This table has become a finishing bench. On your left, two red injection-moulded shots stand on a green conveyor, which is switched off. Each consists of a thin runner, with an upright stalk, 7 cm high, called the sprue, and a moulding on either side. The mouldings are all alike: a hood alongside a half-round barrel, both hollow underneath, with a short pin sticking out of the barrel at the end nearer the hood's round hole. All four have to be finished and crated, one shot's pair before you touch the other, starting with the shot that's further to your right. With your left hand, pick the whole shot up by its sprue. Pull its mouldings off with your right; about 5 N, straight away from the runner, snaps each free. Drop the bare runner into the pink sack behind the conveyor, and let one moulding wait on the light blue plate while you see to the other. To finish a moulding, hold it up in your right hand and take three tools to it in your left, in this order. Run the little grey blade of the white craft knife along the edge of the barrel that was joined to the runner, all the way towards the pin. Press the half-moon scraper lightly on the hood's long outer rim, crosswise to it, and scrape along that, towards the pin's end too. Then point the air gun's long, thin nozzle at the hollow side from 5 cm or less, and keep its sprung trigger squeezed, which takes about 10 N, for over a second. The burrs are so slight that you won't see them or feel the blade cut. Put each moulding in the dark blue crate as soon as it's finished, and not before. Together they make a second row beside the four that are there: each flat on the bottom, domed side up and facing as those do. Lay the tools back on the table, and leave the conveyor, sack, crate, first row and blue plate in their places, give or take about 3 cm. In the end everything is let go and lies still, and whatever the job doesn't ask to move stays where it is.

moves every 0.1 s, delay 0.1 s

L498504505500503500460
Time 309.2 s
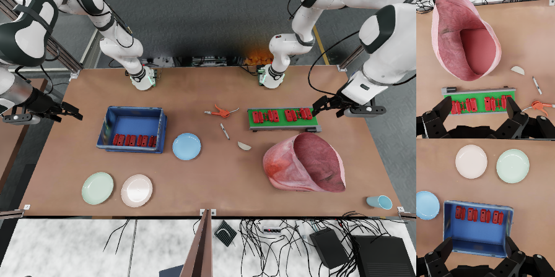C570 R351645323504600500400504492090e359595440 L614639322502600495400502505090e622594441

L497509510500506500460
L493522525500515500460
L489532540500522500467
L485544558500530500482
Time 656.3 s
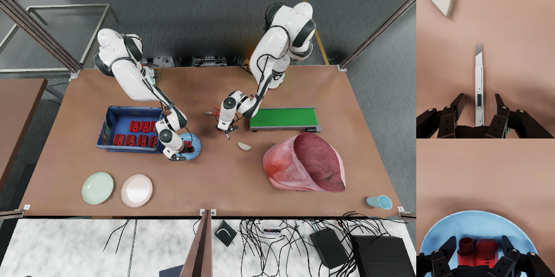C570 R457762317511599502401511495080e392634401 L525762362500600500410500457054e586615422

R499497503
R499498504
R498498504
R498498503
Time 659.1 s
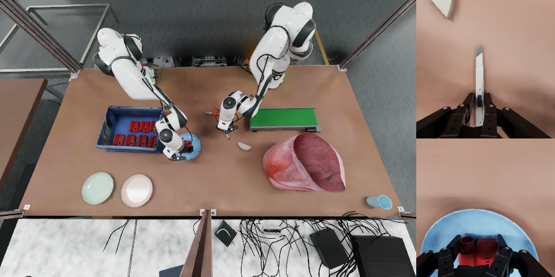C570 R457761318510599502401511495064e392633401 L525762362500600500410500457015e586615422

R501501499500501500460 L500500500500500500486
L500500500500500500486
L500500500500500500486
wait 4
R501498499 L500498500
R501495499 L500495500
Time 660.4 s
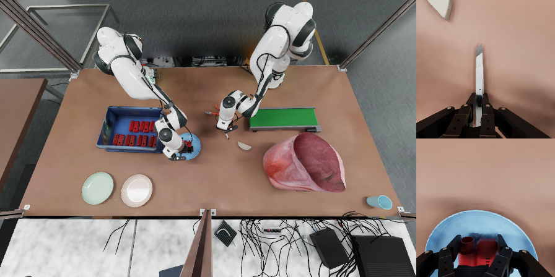C570 R459756316512599500401512493064e391630403 L523759362499600499407499463014e587613424

R514427538507478486490 L495430511501538499490
R516421549508474484490 L494425514501543499490
R520423559508472482490 L491425517501546498490
R523427565508471482490 L488428519501547498490
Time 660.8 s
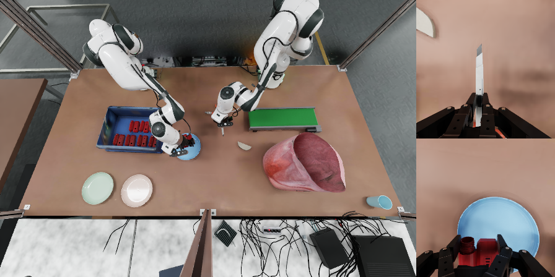C570 R465735326525596510408527473064e385620407 L519740365499600499400499502014e592606430

R523436564508473483490 L482432520501548498490
R522443560507475484490 L478435519501548498490
R516457547505480487490 L473440515502548498490
R511468535504485490490 L469444511502547499490
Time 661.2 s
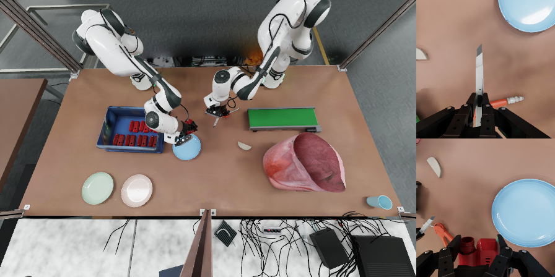C570 R473719342534591522420541456064e380613413 L512723371499600498410500543014e596601436

R505481522503490493490 L468455503502541499490
R501488513502494495490 L468464497502534499490
R499491507502496495490 L473478492502523498490
R498492505502497496490 L476490488503515498490
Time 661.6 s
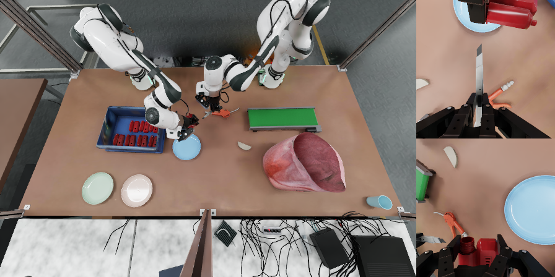C570 R475715347536589526425545451064e379610415 L501708372499600497435501576014e595601438

R499491504502497496490 L480499488503509499490
R500491505502497496490 L483503490504506499490
R500492504501497497490 L488503494503505499490
R499494502 L492501497503505499490
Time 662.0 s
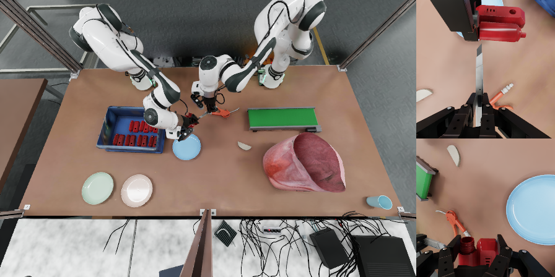C570 R475714348538588528427547450064e378610415 L498708369499600498438501579014e593603435

R499496502 L494498500503504499490
R500498501 L496497501503504499490
L496497501503504499490
L497497502503504499490
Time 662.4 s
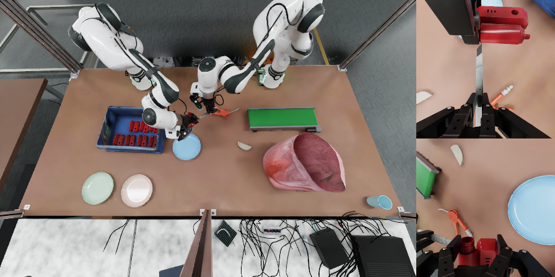C570 R475712348538588529429548449064e377610416 L497708369499600498439501579014e592604434

L496498501502503499490
L496500501
L497501501
L499501501
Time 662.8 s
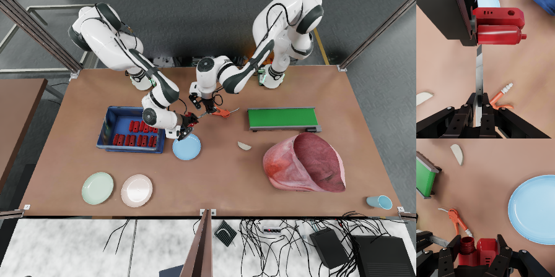C570 R475713349538588529429548449064e377610416 L496708369500600500442500581014e592605433

hold
hold
hold
hold
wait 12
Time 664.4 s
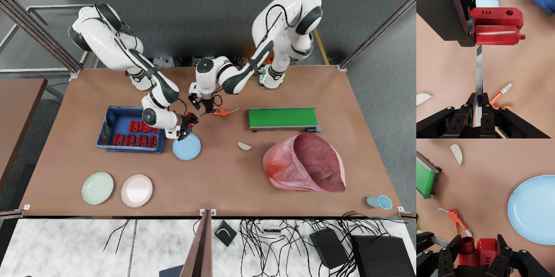C570 R475713349538588529429548449064e377610416 L496708369500600500442500581014e591605433

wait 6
L500501500
hold
L499501498
L498501497
L497501497
L496501497
L495501499
L494501500
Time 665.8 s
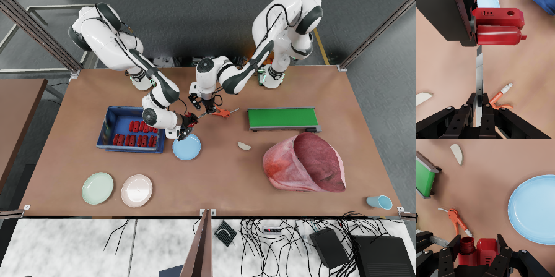C570 R475713349538588529429548449064e377610416 L496708369500600500442500581014e591605433

L492501503
L491501505
L490501506
L490501507
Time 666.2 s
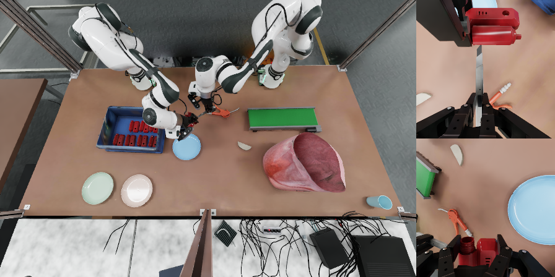C570 R475713349538588529429548449064e377610416 L495708370500600500443500582014e591605433

L490501507
L490501508
L490501508
L489501509
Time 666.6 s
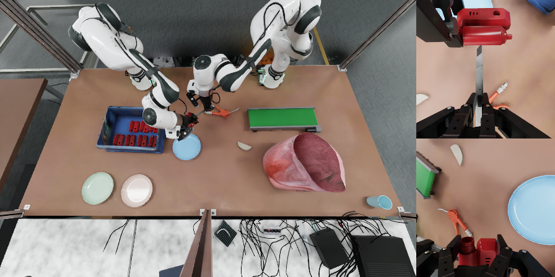C570 R475713349538588529429548449064e377610416 L493708373500600500443500582014e590605434

L489501509
L489501509
L490501509
L490501509
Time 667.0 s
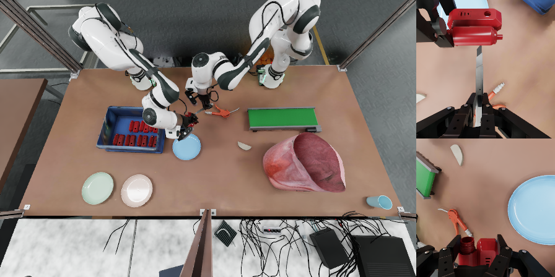C570 R475713349538588529429548449064e377610416 L491708376500600500443500582014e590605435

L490501509
L490501509
L490502509
L491502509
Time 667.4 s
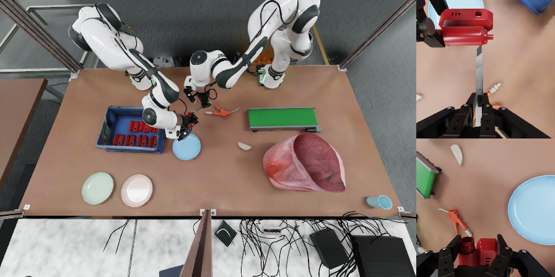C570 R475713349538588529429548449064e377610416 L489707379500600500443500582014e589605435

L499507510500495500490
L508512510500492500490
L523523504500481500490
L534531499499470501490
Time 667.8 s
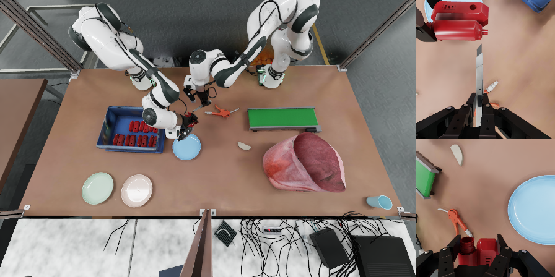C570 R475713349538588529429548449064e377610416 L489710382501600501440500580014e589605436

L543539487498456501490
L548543479498447501490
L547546473498441502490
L544547470498438502490
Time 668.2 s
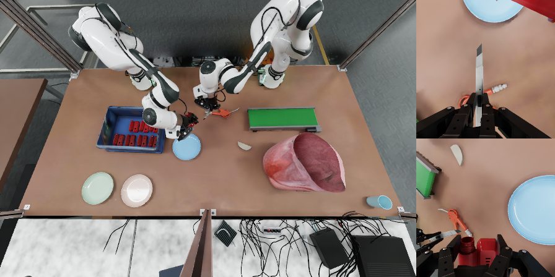C570 R475713349538588529429548449064e377610416 L502721379502600501412501547014e592603436

L540549469498439502490
L536550469499440502490
L529555471499450502490
L524561471499460502490
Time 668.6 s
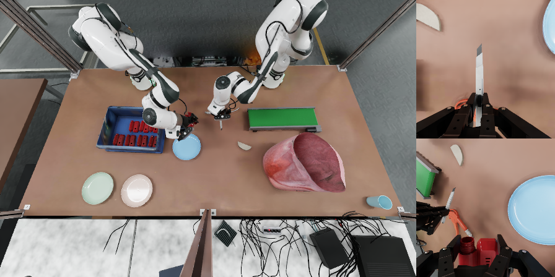C570 R475713348538588529429548449064e377610416 L518735369502600500401502485014e594604433

L515563476499474502490
L508563480500484502490
L499554487500492502490
L494544491500496502490
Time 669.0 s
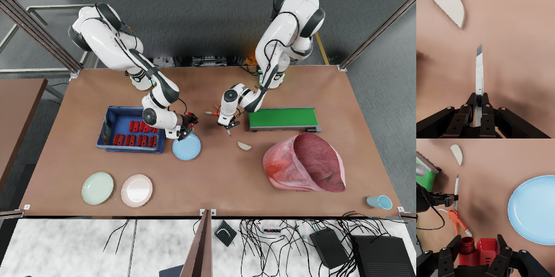C570 R475713349538588529429548449064e377610416 L527752363501600500409501459014e591609427

L490531493500497502490
L488522493
L487515492
L488513492
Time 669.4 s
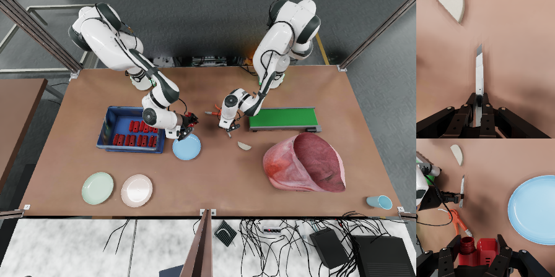C570 R475713349538588529429548449064e377610416 L528758363501600501409502458014e589612424

L488512492
L488511492
L488511492
L488511492
L489511493
L490511494
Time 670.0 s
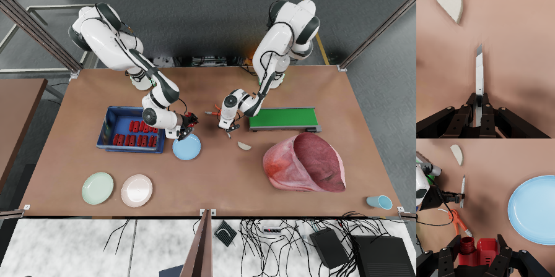C570 R475713349538588529429548449064e377610416 L527759362501600500410501457014e588613423

L492509496
L495505498
L498500499
L501497500
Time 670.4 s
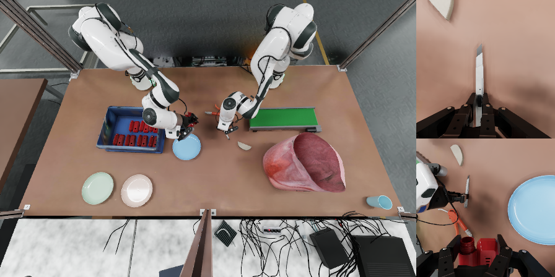C570 R475713349538588529429548449064e377610416 L524762361499600501410500456014e587615421

L502497501
L503497501
L503497501
L503497501
L503497501
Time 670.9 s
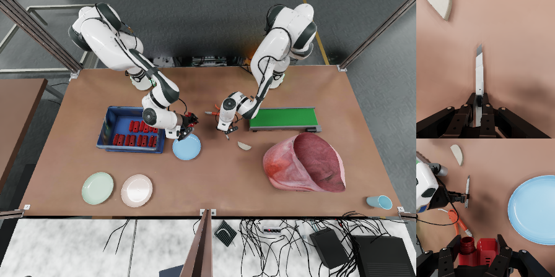C570 R475713349538588529429548449064e377610416 L524762361499600500410500456014e587616421

L503497501
L503497502
L502497502
L502497502
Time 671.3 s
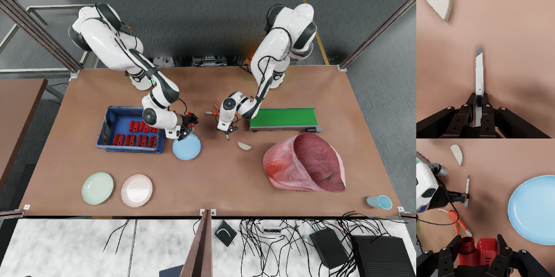C570 R475713349538588529429548449064e377610416 L524762361499600500410500457014e587616421

L502497502
L502498502
L503498503
L502499503
L502499502
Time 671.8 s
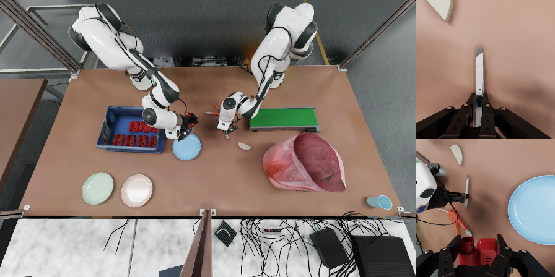C570 R475713349538588529429548449064e377610416 L525761361500600500410500457014e587615421

hold
hold
hold
hold
L500501500500500499540
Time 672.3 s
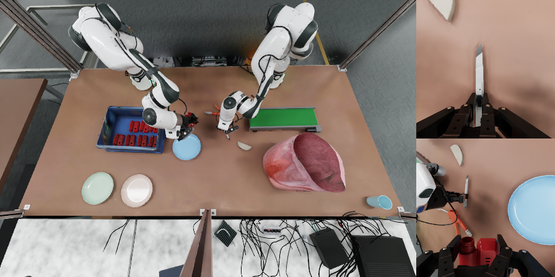C570 R475713349538588529429548449064e377610416 L525761361500600500410500457014e587615421

L500501500500500499540
L500501500500500500540
L499501500500500500530
L499501500500500500517
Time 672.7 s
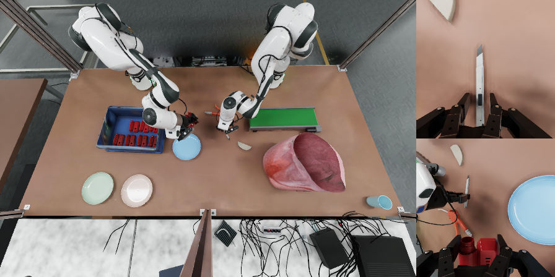C570 R475713349538588529429548449064e377610416 L525761361500600500410500457043e587615421

L499501500500500500505
hold
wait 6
R499500501503503500490 L500497499
R498499501505505501490 L500494499
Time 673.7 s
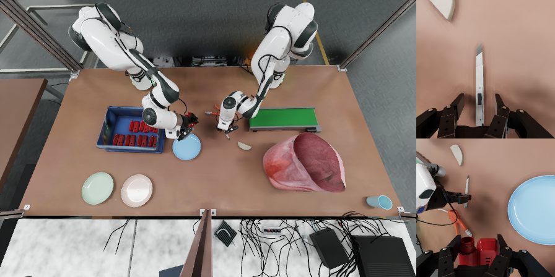C570 R475713348538588529428548449064e377610416 L525761362500600500410500457054e587615421

R496498503512512502490 L503481496500499500500
R495496505518518502490 L507469492500497500500
R494494507525524502490 L519456480500490500500
R495492508530529501490 L530448470500483500500
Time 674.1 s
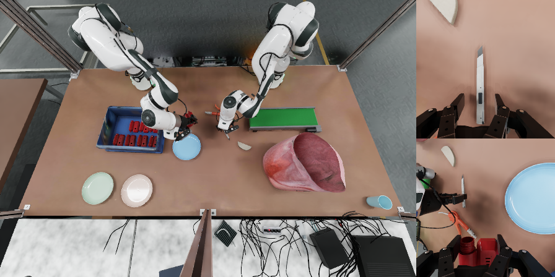C570 R472712349538586533419548468064e377610415 L526756360501600499411500454054e590612423

R496492507533532500490 L544454457500473501500
R496492506534533500490 L553464448501466502500
R496492506535534500490 L558482443501462502514
R497491507535534500490 L558496441501461502514
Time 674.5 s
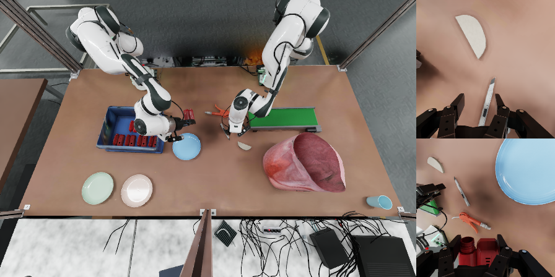C570 R469711351548576544413547513064e375611414 L543743345502600498429500429055e596608424

R496491508534534501490 L548507448502466502514
R495491510534534501490 L537515454502472502500
R494491511534534501490 L519518467502482502500
R492490512533534502490 L506519476501489502500
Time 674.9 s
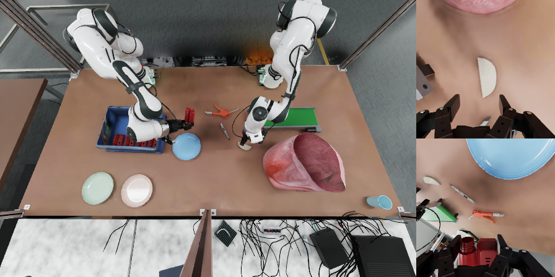C570 R468710352560564548421535551064e372611412 L558743333502600499453500412068e600608422

R490489512531532502490 L497515485501494502500
R489487512528530502490 L493510490501497502500
R490487511521524501490 L493507491501498502500
R492488510514518501490 L493505492
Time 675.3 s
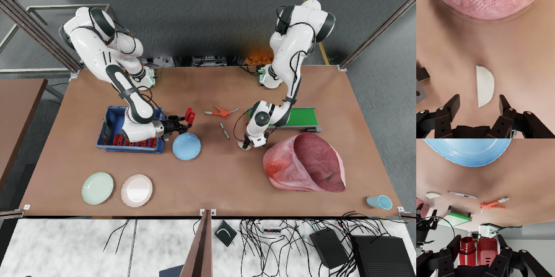C570 R466709354573551546443508582064e369610414 L560746330502600499458500409068e599611418

R495490508508512500490 L493506493
R497492505504508499490 L494506493
R498494503502506498490 L495506494
R499495501501506498490 L497505495
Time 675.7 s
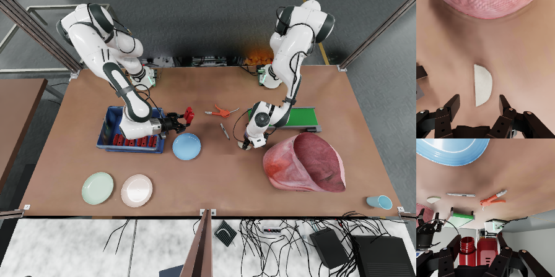C570 R465708355574550545448502585064e369608416 L559746329501600499460500409068e599611418

R499495500501505498490 L499503497
R498496501500504499490
R498496501
R500497501 L501498501
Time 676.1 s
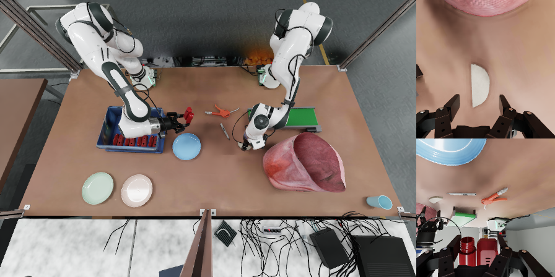C570 R464707355577548542452501587064e368607417 L558748328501600500460500408068e598613416

L501498501
L500498502
L500498502
L500498502
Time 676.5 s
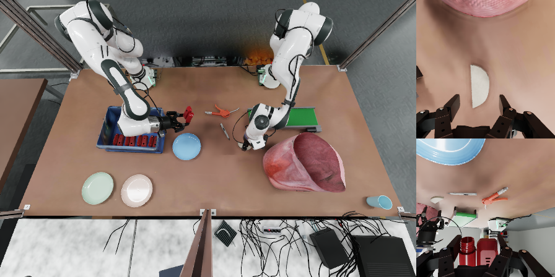C570 R464706356577549541452501588064e368606419 L558748327501600500459500409068e598613416

L500498502
L500498502
L501498502
L501498502
